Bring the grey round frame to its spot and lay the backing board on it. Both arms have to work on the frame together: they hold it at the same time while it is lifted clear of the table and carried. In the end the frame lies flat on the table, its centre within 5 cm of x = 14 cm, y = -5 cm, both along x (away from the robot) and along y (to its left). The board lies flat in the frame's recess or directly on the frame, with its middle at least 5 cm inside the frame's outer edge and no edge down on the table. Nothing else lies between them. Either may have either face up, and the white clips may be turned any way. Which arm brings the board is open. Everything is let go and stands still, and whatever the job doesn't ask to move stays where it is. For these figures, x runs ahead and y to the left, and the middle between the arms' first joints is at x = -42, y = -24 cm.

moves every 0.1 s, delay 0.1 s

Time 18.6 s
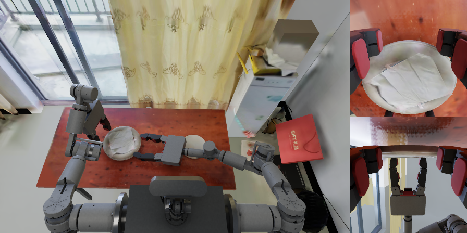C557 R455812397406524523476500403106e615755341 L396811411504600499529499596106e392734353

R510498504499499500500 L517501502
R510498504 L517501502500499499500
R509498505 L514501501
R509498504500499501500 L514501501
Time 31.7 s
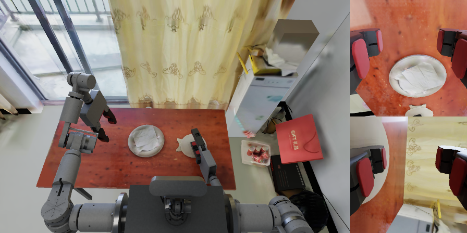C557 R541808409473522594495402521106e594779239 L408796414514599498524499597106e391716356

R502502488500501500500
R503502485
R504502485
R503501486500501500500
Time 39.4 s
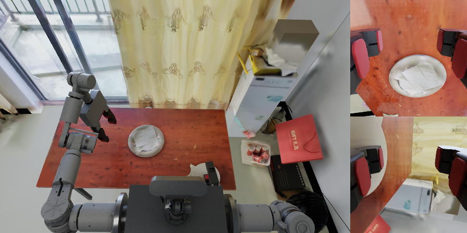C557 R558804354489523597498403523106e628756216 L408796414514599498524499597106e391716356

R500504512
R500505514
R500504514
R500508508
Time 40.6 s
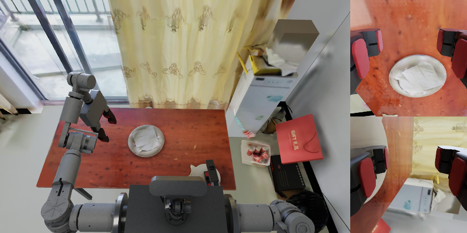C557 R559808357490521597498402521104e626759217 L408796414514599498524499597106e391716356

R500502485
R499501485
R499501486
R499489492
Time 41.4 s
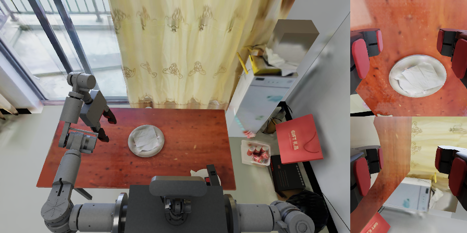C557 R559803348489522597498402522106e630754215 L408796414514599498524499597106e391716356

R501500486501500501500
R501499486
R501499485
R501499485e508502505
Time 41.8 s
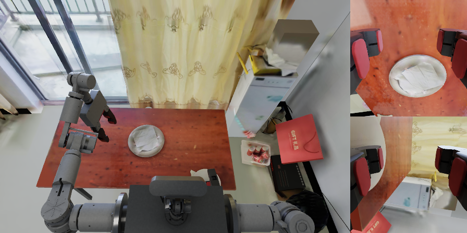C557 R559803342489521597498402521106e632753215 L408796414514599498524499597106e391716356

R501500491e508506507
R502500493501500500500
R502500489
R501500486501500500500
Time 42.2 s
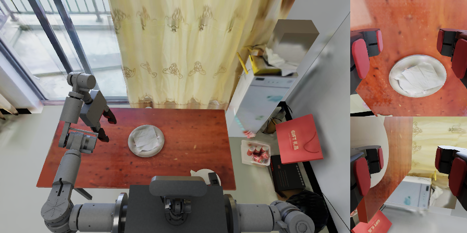C557 R560803337489521597499402521106e634753216 L408796414514599498524499597106e391716356

R501499486
R501499485501500500500
R501499485e505504505
R502500486501500500500e505505506
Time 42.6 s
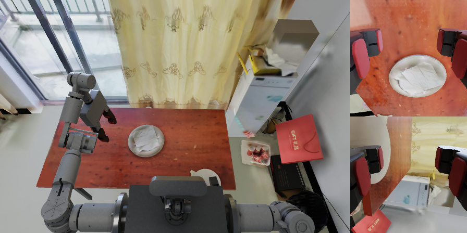C557 R560803331489520597499402520106e635752216 L408796414514599498524499597106e391716356

R502499493
R501500492
R501500488501500501500
R501500486
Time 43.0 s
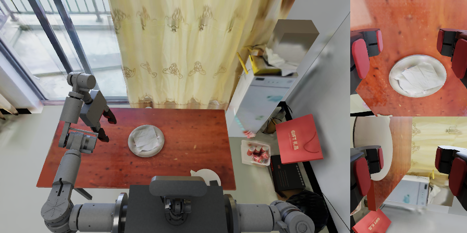C557 R561803327489519598498402519106e636753217 L408796414514599498524499597106e391716356

R501501486501500500500e501505504
R501500486e501507505
R501500486501500500500
R502501486
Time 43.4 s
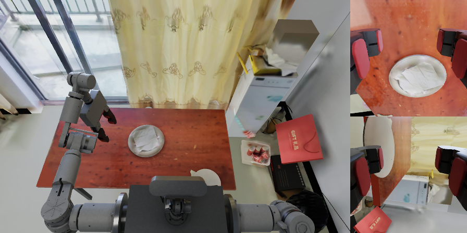C557 R561803320489518598499402518106e636754218 L408796414514599498524499597106e391716356

R501501492501500500500
R500505496502500500500
R500510496503500501500e495513508
R501513496503500501500e493515509
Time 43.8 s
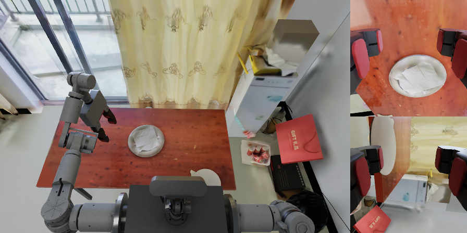C557 R561805317489515598499401515106e634755218 L408796414514599498524499597106e391716356

R502513496503500500500
R500512495503500500500
R500511496
R501510496502500501500
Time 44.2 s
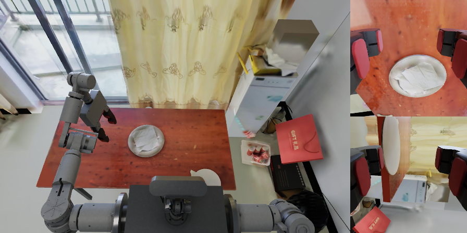C557 R562811314488512599499401512106e630760220 L408796414514599498524499597106e391716356

R500506498
R500506500502500500500
R500508499
R500508500502500500500
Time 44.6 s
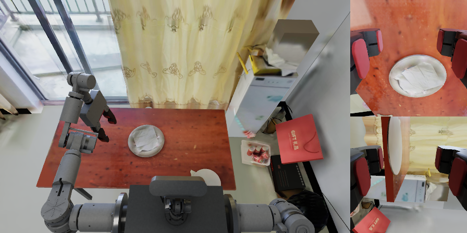C557 R562814314488509599500400509106e627763221 L408796414514599498524499597106e391716356

R499507500
R500506500502501501500
R500506499
R500506500
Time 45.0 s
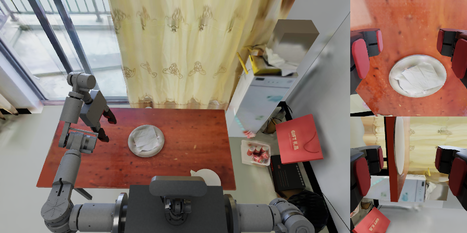C557 R562818313489507599500400507106e624765223 L408796414514599498524499597106e391716356

R500505500501500500500
R500504500
R499503500
R499503500501500500500
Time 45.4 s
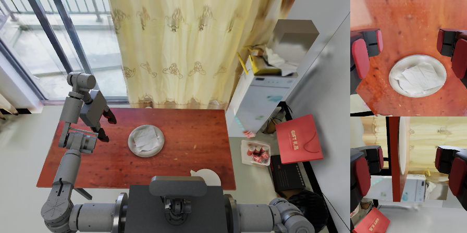C557 R562820313489506599500400506106e622767223 L408796414514599498524499597106e391716356

R500503500
R500503500
R500503500501500501500
R500502500
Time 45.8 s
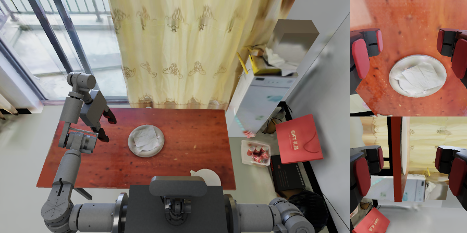C557 R562821313489505599500400505106e620768224 L408796414514599498524499597106e391716356

R500502500
R499502500
R499502500
R500502500501500500500
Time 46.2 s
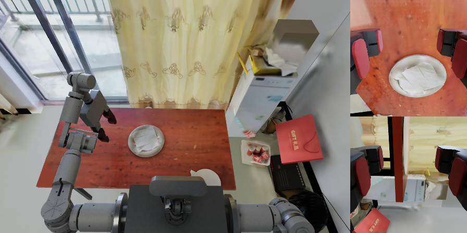C557 R562822313489504599500400504106e618769225 L408796414514599498524499597106e391716356

R500502500
R500502500
R499502500
R500502500
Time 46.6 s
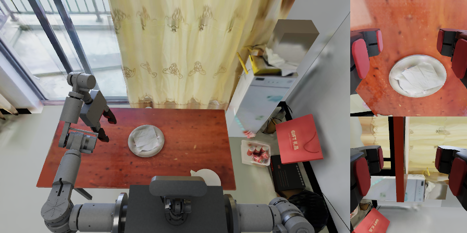C557 R562823313489504599500400504106e617769225 L408796414514599498524499597106e391716356

R500502500
hold
hold
hold
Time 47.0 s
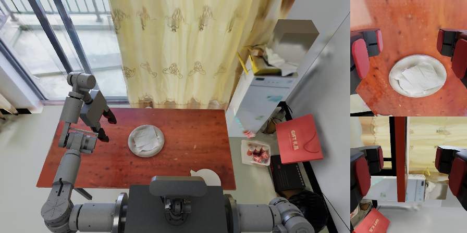C557 R562824313489503599500400504106e616770226 L408796414514599498524499597106e391716356

hold
R499502505502500500482
R499504511502500500482
R499504515502500500513
R499505513
R500503511502501500505
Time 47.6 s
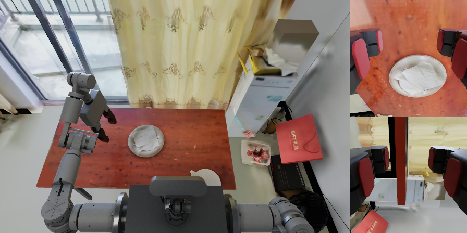C557 R562825317488501599500400501083e615772228 L408796414514599498524499597106e391716356

R499502511501501500494
R498500514500500500479
R499500514500500500509
R499501511500500500506
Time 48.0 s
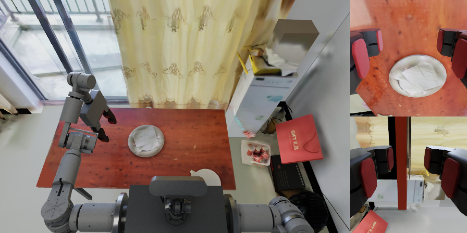C557 R562826322489500599500400500072e615774230 L408796414514599498524499597106e391716356

R499500505500500500460
R500500501500500500460
R500500500500500500484
R500500500500500500474
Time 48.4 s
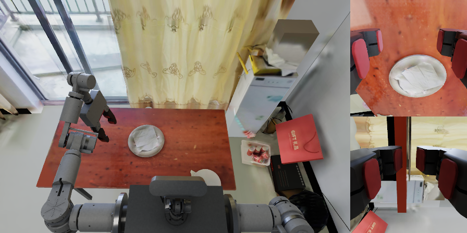C557 R561826324489500599500400500016e615774231 L408796414514599498524499597106e391716356

hold
hold
hold
R500493499
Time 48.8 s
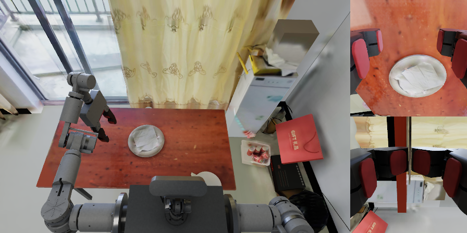C557 R561826324489500599500400500002e616774231 L408796414514599498524499597106e391716356

R500486498
R501473498
R500462499
R500476499
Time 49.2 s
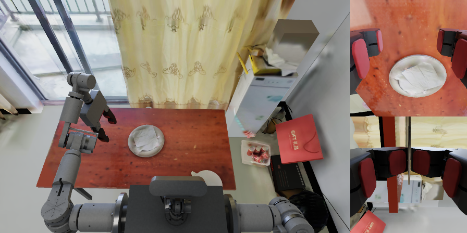C557 R561818325489499599500400499002e620771228 L408796414514599498524499597106e391716356

R500494499
hold
hold
hold
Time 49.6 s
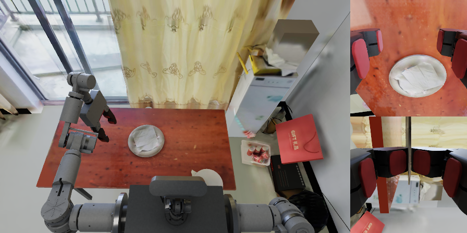C557 R561813324489500599501400500002e625769227 L408796414514599498524499597106e391716356

hold
R486488514500496499499
R472475528500493499499
R466471532500491499499
R467471532500491499499
R467472532499491499499
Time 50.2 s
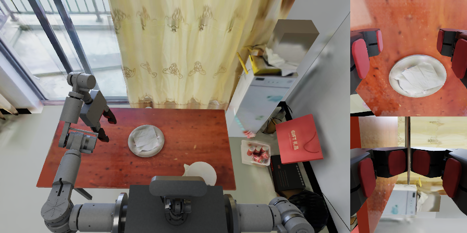C557 R550804335480500598499400500002e632769230 L408796414514599498524499597106e391716356

R467471532500492499499
R477482522500494499499
R487492513500496499499
R490496510500496500499
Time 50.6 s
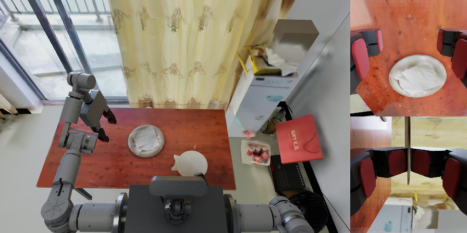C557 R539794346470500595498400499002e637770234 L408796414514599498524499597106e391716356

R490496510500496500499e503498498
R491495510500496500499e501497496
R490496509500496499499
R490496509500497499499
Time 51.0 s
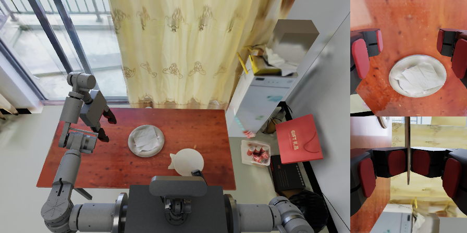C557 R535793350464501593497400500002e639770234 L408796414514599498524499597106e391716356

R491497507500497500499
R492499508500496500499
R491500510500495500499
R490501510500495500499e505502507
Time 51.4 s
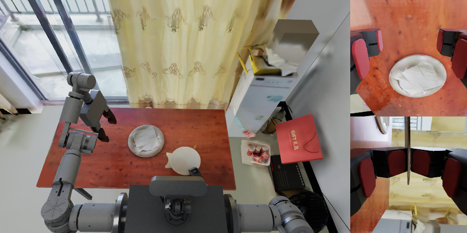C557 R531792353459501591497400500002e641771237 L408796414514599498524499597106e391716356

R490502510500495500499e504502506
R490501510500495500499
R490501510500495500499
R490501510500495500499
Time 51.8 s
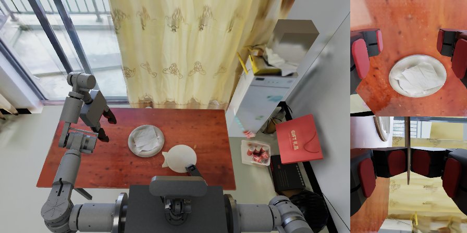C557 R527793358452502588497400500002e643772241 L408796414514599498524499597106e391716356

R494500507500496500499
R494501507500497499499
R491502509500496499499
R490501510499495499499
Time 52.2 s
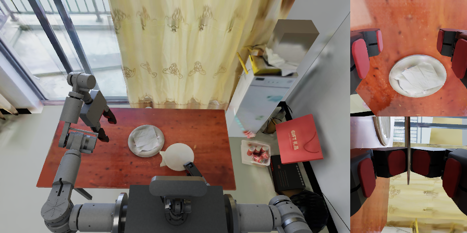C557 R524794361447502585496400500002e645773246 L408796414514599498524499597106e391716356

R490501510499495499499
R490501510500495500499
R490502511500495500499
R490502510499496499499
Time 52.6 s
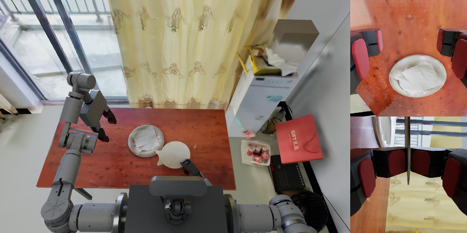C557 R519794365441503581495400500002e647775251 L408796414514599498524499597106e391716356

R492501509499496499499
R492501508499496499499
R491502510499496499499
R490502510499496499499
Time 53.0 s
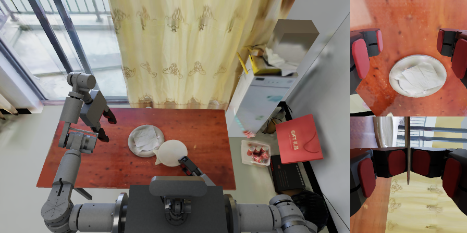C557 R516795369437505577494400502002e648776256 L408796414514599498524499597106e391716356

R490502510499496499499
R490501510498496499499
R490502510498496498499
R490501510499496498499
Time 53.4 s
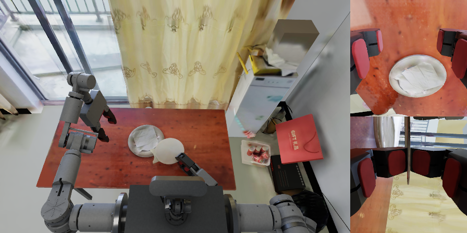C557 R512796374433508573492400503002e647778261 L408796414514599498524499597106e391716356

R491501509499497499499
R491501509498497499499
R490502510498496499499
R489502510498496499499
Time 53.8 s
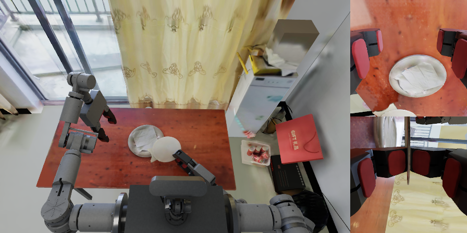C557 R508797378429511570489401505002e644780263 L408796414514599498524499597106e391716356

R490501510498496498499e485508503
R490501510498496498499
R490503510499496498499
R490503509498496498499
